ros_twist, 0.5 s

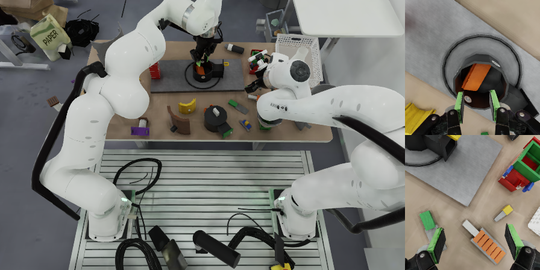R 487 -228 120, 52 19 -83, 57 -80 17, 82. L 611 8 112, -4 9 -100, 61 -78 -9, 37. Camera -192 25 1009, 43 -2 -91, 0 -100 2

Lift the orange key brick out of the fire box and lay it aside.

right_twist: {linear: {x: 0.000, y: 0.000, z: 0.000}, angular: {x: 0.00, y: 0.00, z: 0.00}}
right_gripper: {position: 0.082}
left_twist: {linear: {x: -0.001, y: 0.005, z: -0.064}, angular: {x: 0.13, y: 0.10, z: -0.65}}
left_gripper: {position: 0.037}
